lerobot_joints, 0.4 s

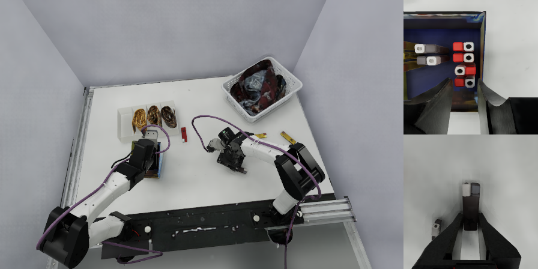R joints 32 94 52 -38 -5 -29, 231 -166 15, 9 16 -98, -88 48 -1, 23. L joints -30 68 35 -14 -14 -15, 276 187 80, 69 -11 -71, -16 -99 0, 30. Camera -128 -1 987, 48 -3 -87, -9 -100 -2
{"right_j1.pos": 31.8, "right_j2.pos": 94.0, "right_j3.pos": 51.9, "right_j4.pos": -38.2, "right_j5.pos": -5.1, "right_j6.pos": -29.2, "right_grip.pos": 25, "left_j1.pos": -29.9, "left_j2.pos": 68.5, "left_j3.pos": 35.3, "left_j4.pos": -14.0, "left_j5.pos": -14.2, "left_j6.pos": -14.7, "left_grip.pos": 33}

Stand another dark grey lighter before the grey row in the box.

{"right_j1.pos": 31.6, "right_j2.pos": 90.5, "right_j3.pos": 60.2, "right_j4.pos": -50.2, "right_j5.pos": -6.9, "right_j6.pos": -24.5, "right_grip.pos": 13, "left_j1.pos": -30.2, "left_j2.pos": 60.4, "left_j3.pos": 35.5, "left_j4.pos": -14.6, "left_j5.pos": -14.7, "left_j6.pos": -14.7, "left_grip.pos": 32}
